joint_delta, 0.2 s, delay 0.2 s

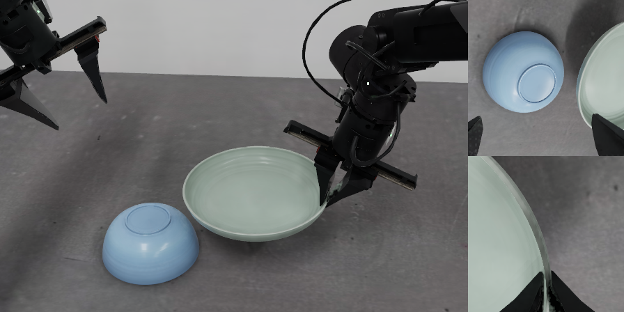R joints 21 94 71 -53 -16 40, 304 -143 97, 8 29 -95, -27 -92 -30, 3. L joints -11 96 97 -79 24 -29, 321 177 212, 9 -41 -91, 26 -87 42, 66. Camera -338 -62 592, 83 5 -56, 6 -100 0

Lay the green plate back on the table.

R376503511463448361497 L421515492516419428501
